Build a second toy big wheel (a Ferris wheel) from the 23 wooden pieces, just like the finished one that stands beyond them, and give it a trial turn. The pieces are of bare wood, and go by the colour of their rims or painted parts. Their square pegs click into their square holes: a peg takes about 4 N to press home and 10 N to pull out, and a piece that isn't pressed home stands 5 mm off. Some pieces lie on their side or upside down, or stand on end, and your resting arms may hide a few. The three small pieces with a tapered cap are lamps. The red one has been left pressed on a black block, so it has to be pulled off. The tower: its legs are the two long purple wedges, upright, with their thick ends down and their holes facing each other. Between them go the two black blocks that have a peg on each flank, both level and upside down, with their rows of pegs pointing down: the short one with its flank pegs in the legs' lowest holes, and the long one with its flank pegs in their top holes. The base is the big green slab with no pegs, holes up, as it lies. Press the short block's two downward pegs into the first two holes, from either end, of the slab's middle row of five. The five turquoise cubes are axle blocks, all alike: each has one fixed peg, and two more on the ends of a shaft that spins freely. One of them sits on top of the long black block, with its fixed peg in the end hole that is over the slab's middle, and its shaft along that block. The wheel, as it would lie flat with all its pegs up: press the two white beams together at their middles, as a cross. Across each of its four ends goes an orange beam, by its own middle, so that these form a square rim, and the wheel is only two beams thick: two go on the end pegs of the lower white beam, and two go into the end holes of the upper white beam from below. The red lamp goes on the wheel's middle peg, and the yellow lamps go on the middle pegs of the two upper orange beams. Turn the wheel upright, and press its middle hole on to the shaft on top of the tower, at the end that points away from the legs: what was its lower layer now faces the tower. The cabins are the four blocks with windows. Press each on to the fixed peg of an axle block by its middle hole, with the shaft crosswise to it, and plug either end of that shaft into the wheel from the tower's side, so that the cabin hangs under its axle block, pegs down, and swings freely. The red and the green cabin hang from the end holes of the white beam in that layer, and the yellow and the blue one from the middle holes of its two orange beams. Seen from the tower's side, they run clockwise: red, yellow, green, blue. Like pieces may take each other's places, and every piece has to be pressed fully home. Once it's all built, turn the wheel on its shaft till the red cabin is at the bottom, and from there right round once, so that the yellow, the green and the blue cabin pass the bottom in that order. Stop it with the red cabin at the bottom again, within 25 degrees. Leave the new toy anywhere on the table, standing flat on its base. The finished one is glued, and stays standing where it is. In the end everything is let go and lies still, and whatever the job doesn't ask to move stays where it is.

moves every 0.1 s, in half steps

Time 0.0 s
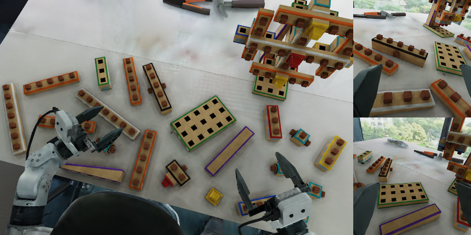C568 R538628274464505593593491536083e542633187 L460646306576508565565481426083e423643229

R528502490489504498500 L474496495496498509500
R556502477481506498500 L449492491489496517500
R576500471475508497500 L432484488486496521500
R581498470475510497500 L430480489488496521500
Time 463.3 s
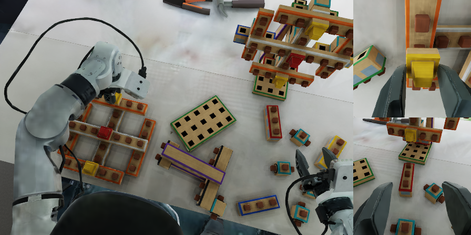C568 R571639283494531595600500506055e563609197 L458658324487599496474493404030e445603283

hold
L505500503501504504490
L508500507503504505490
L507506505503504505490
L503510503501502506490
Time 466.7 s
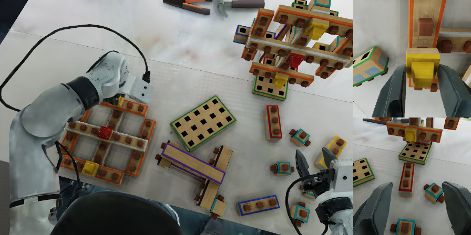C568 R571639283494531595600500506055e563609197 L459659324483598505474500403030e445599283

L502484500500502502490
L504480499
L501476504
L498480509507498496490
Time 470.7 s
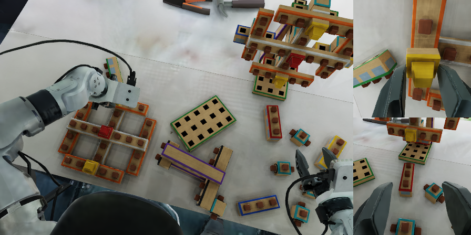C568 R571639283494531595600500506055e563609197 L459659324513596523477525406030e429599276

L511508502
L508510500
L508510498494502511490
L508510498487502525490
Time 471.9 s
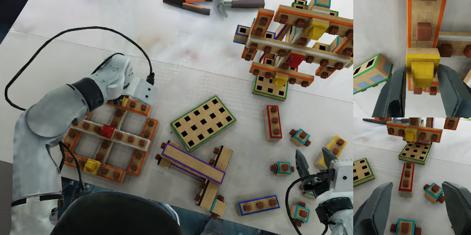C568 R571639283494531595600500506055e563609197 L462661324483598507472502404030e446600283

L489504494
L489504494
L489502496
L489502496
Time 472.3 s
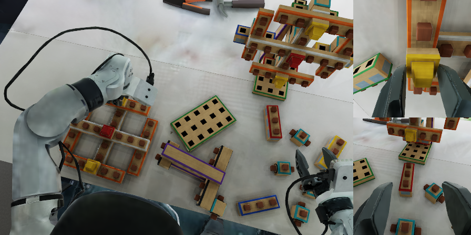C568 R571639283494531595600500506055e563609197 L461661324483598507472502404030e446600283

L491502496
L493502497
L494502499
L496502499
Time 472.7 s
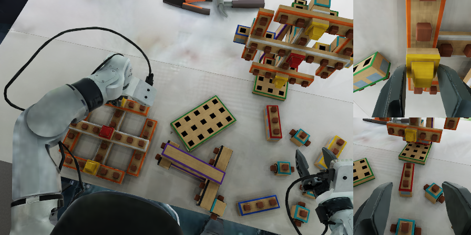C568 R571639283494531595600500506055e563609197 L461661324482598506472501404030e446600283

L497506497
L497508497
L499514494498500500490
L499516494496502501490
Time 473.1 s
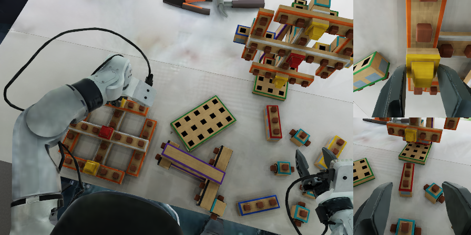C568 R571639283494531595600500506055e563609197 L460661324481598506472501404030e446600283

L498520492494502501490
L500522490494502501490
L502520489
L502520491
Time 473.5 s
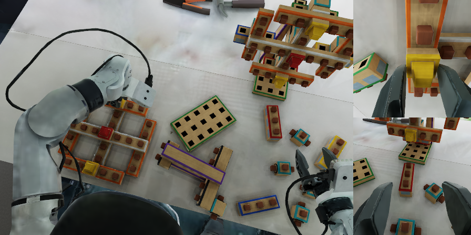C568 R571639283494531595600500506055e563609197 L460662323481598505472500404030e446601283

L502520491
L501512496
L502506500500500500490
L502506500
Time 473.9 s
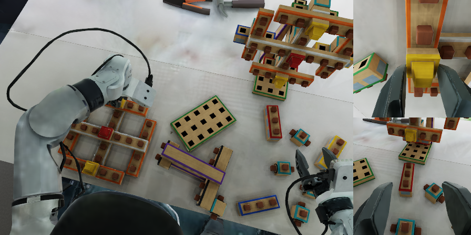C568 R571639283494531595600500506055e563609197 L460662323481598505473499404030e447601283

L502506500
L502506500
L502508500
L502508500
L502506500
L502506500
L502506500
L501508496500502498504
L501508494
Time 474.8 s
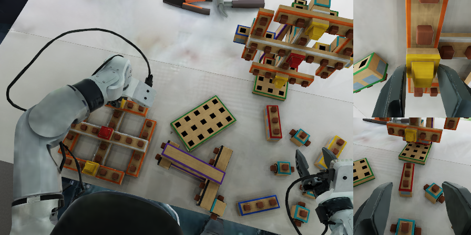C568 R571639283494531595600500506055e563609197 L460662323481598505473500404030e446601283

L502516489496502499500
L501522487494502499500
L501524487492502500500
L501524487492502500500
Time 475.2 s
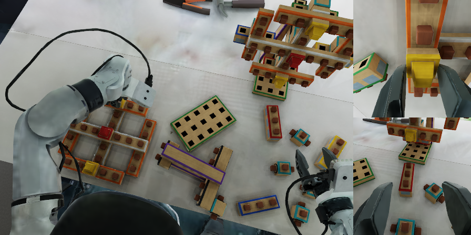C568 R571639283494531595600500506055e563609197 L460662323481598505472500404030e446601283

L499524488494502501500
L501514494498500500500
L500504500502500500500
L500506498
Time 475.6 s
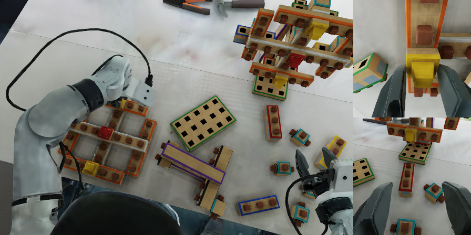C568 R571639283494531595600500506055e563609197 L460662323481598505472500404030e446601283

L502506498
L502506498
L502506498
L502506498
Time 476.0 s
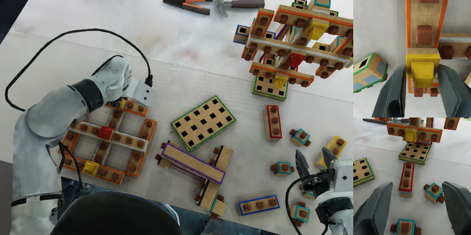C568 R571639283494531595600500506055e563609197 L460662323481598506472500404030e446601283

L502506498
L502506498
L502506498
L502506498500500500490
L502506498
L502506498
L502506498
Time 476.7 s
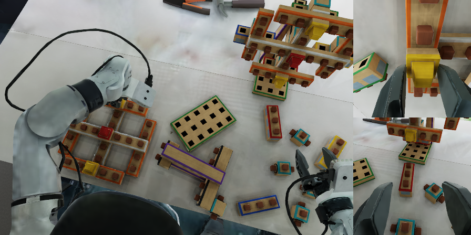C568 R571639283494531595600500506055e563609197 L460662323481598506473500404030e446601283

L502506498
L502506498
L502506498
L502506498
L502506498
L502506498
L502506498
L502506498
L502506498
L502502500
L502496500500500502490
L502494500
L504494499
L506494501
L507494503
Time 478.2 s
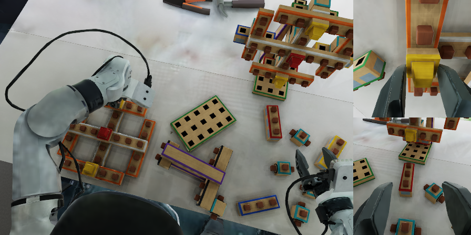C568 R571639283494531595600500506055e563609197 L459662323479598505474499404030e446600283

L509494502
L509494502
L509494502
L507494505
L507494505
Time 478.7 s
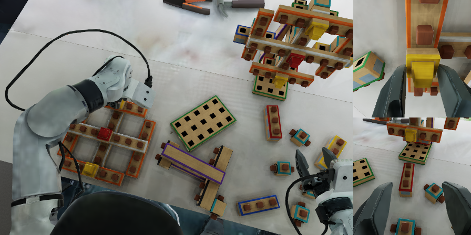C568 R571639283494531595600500506055e563609197 L460662323479598505473499404030e446600283

L505496505
L505496505
L503496503
L503498503
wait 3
L500506500500500500526
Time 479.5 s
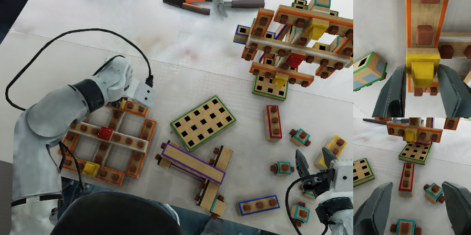C568 R571639283494531595600500506055e563609197 L460661323480598505473499404030e446600283

L498512500500500500526
L498510498500500500517
L499510496
L501496494
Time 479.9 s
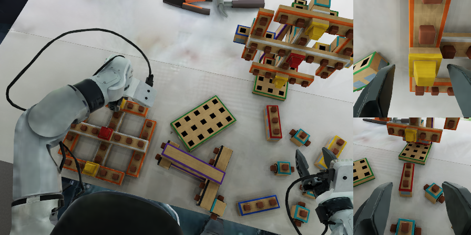C568 R571639283494531595600500506055e563609197 L460661324480598507473501404055e447600283

L503484493
L507462492
L508448490
L504464491
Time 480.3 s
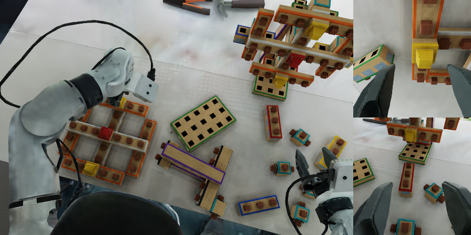C568 R571639283494531595600500506055e563609197 L462654324481598508472502404055e447596283

L498490490
L494506493
L497506495
L497506495
L497506495
L497506495
L497506495
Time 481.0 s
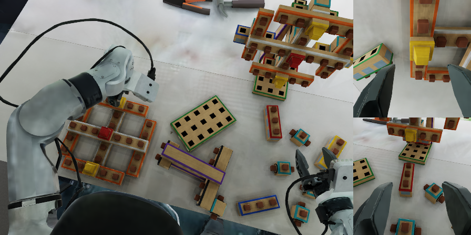C568 R571639283494531595600500506055e563609197 L462653323480598506472501404055e446595282

L497504497
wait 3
L502502500500500498500e500502500
L507506496497500495500e498504500
L517510492496500491500e496508501
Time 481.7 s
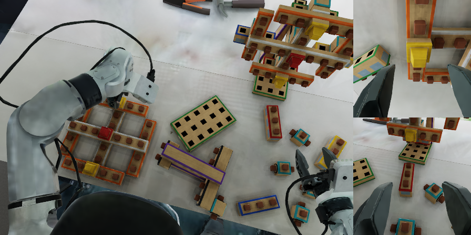C568 R571639283494531595600500506055e563609197 L462654322481598505473499404055e446596282

L530514489496500482500e494510501
L540516485495500477500e492514500
L551518481494500471500e490518500
L559518479493498467500e490522500
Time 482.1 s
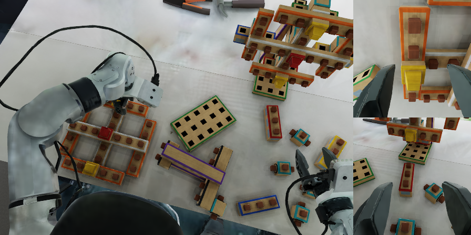C568 R571639283494531595600500506055e563609197 L468658318494600499474498404055e444599282

L567516477491496461500e487524499
L572510474490494457500e485526499
L576504473492492453500e483526496
L576494475491490451500e480528494
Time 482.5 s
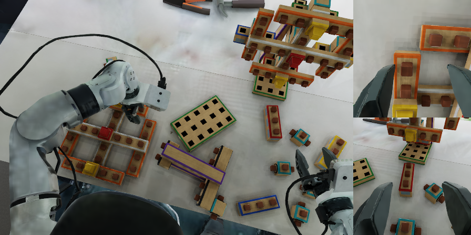C568 R571639283494531595600500506055e563609197 L478661314517598493479497402055e442604282

L577486479493488448500e480532492
L576474483492484446500e477534491
L571464488494480444500e475532489
L564452494494478444500e474532485
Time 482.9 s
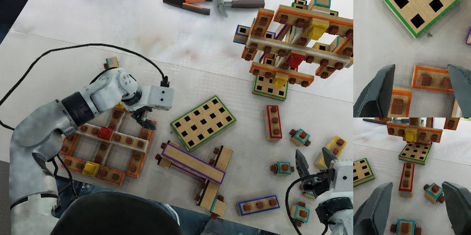C568 R571639283494531595600500506055e563609197 L488660310546588490489495401055e437611280

L553442500496476444500e472532484
L543434509498472443500e471532480
L529426518500470445500e469532478
L517422523500468447500e470530476
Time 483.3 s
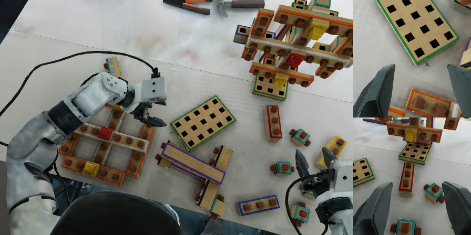C568 R571639283494531595600500506055e563609197 L493652311571570498506491401055e432617276

L500416529503466450500e469528472
L485414532504464452500e467526470
L471412535507462456500e466524467
L456414534509462459500e467520464
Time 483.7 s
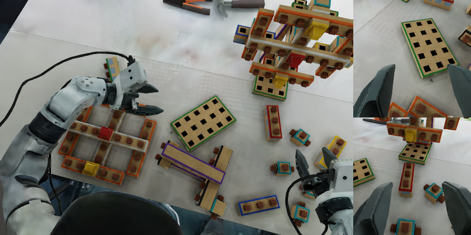C568 R571639283494531595600500506055e563609197 L488642317585550517527487405055e426623270

L446414533511462465500e467518462
L435416531513462468500e467514462
L428418526514462472500e469512460
L420422520515462476500e468510458
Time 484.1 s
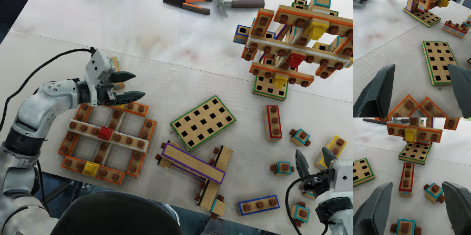C568 R571639283494531595600500506055e563609197 L476631322585535540547484413055e420626263

L419424514516464480500e471506459
L416428508517464484500e472504459
L418432502518466488500e474502459
L421434495519468492500e475498461
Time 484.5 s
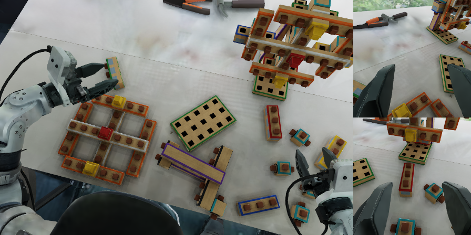C568 R571639283494531595600500506055e563609197 L460622323576524560564485425055e415627256

L424436490518472496500e477494462
L430440487516474498500e480492465
L437446485516476500500e482492467
L445450482515478503500e482492467
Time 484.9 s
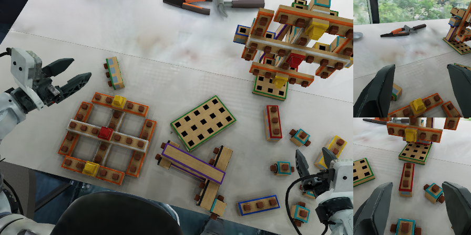C568 R571639283494531595600500506055e563609197 L449615322567519572575488434055e412626250

L451454480513480505500e485492470
L459458480513482505500e488490474
L465464481511484506500e489492476
L472470484510488506500e491492479
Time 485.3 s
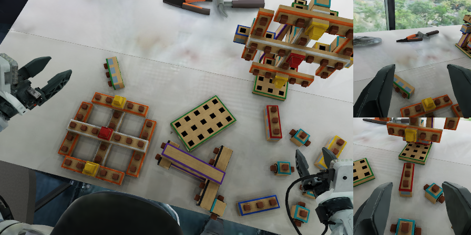C568 R571639283494531595600500506055e563609197 L440608319556515581583494444055e410625245

L479474486508492507500e493492485
L485482489505494505500e495494487
L492488492503496503500e496496491
L498494492e496498493
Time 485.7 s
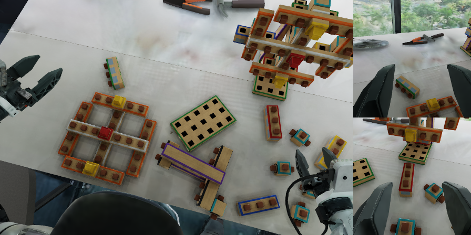C568 R571639283494531595600500506055e563609197 L437606318553514584585496447055e409624244

L501498494
L501500496
hold
hold
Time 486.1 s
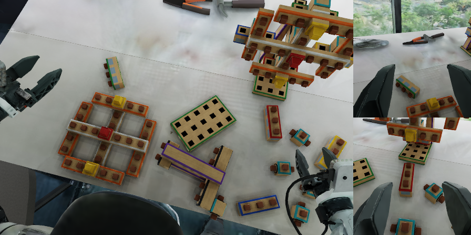C568 R571639283494531595600500506055e563609197 L437606317553514584585497447055e409624243

L502498498
hold
hold
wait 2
R494524518490504500491 L500530500497500503500
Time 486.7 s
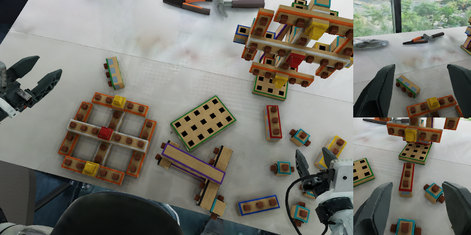C568 R571639283494531595600500506055e563609197 L437606317553514584585498447055e409624243

R487548536480506500491 L500560500493500506500
R484564538471506500494 L500572500492500508500
R485578532466508501500 L502576502492500508500
R486584530464510502500 L504576501492500508500
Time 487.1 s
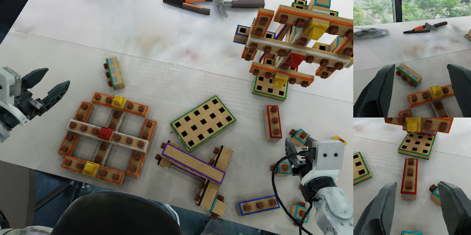C568 R567646292497542591600500503046e566611206 L437618317551521583585498448055e410628239

R488578527467508501500 L504572499489500507500
R492564510474506502500 L504548499493502506500
R495552507477504499500 L502540500495502503500
R494540511481504498500 L500540500495500503500
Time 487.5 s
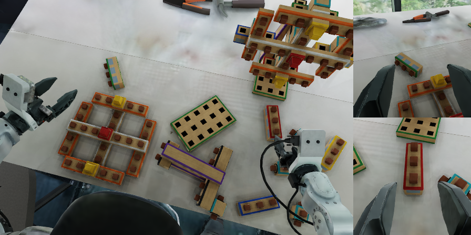C568 R565655296499554584600501500045e566615214 L438626317551526582585499447055e411630237

R493536516484504500500 L498540500494500501500
R496532511485504499500 L500534500496500501500
R498526509489502498500 L500530500496500501500
R498520509491502498500 L502526500
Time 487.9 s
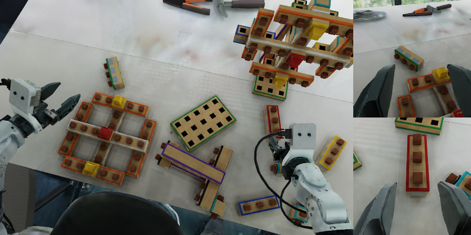C568 R564659298500560580600502499045e566618218 L437631317551528582585498448055e412631236

R498516509491502498500 L500522500497500503500
R498514511493502497500 L500522498
R498514511493500497500 L500524498496500501500
R498512509 L502518500
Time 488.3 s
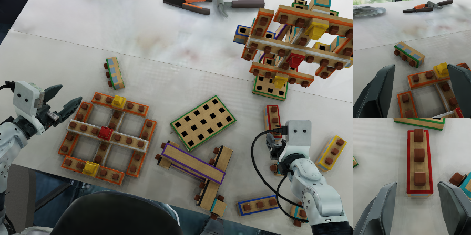C568 R564662300502564577600501497045e565619221 L437634317550530581585499448055e412632236

R499506504 L502514500
R498502502 L502508498
R499498504 L502506498
R499498504 L502504498
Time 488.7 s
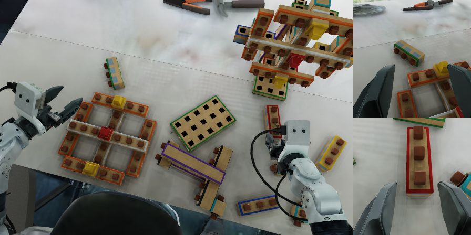C568 R564663300502564577600500497045e565620222 L437635317550530581585498448055e412632236

R499498504
R497496505
R499496504
R498498502
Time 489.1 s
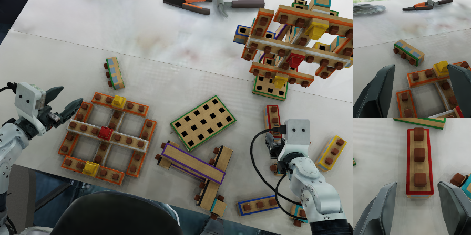C568 R564663300502564577600500498045e565620222 L437636317550530581585498448055e412632236

hold
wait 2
R500510518
R499520533498502500500
R502522528
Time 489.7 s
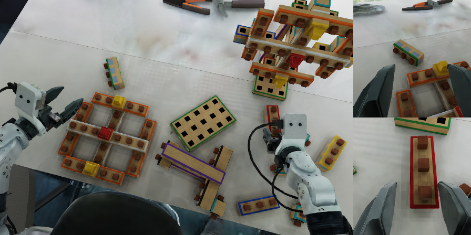C568 R563664305502564577600501498045e564621226 L438636317550530581585498448055e412632236

R508524519
R508520517
R504518520
R503512514
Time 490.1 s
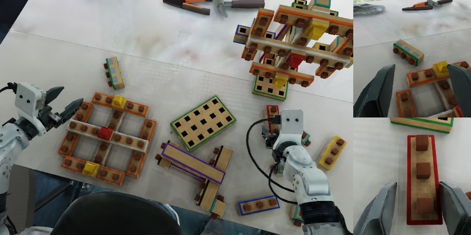C568 R563668308502565576600500497045e562623230 L438636317550530581585498448055e412632236

R503510512
R501508514
R502508516
R501508514
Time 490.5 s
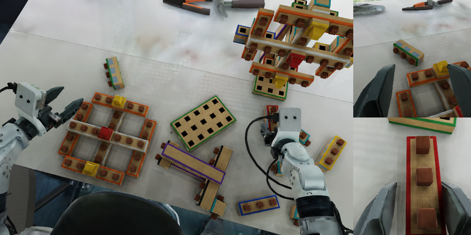C568 R563670310502565576600500497045e561624232 L438636317550530581585498448055e412632235

R503508512
R500504510
R501500506
R498498502502498500460
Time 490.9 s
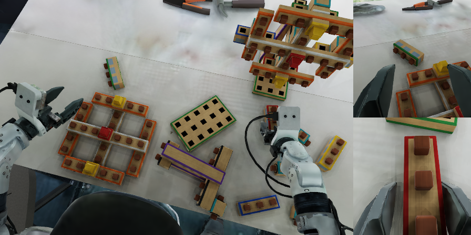C568 R564671311503565576600500497039e560625234 L438636317550530581585498448055e412632235

R498496502502498500460
R498496502502498500469
R498498502502500500469
R498498502502500500469
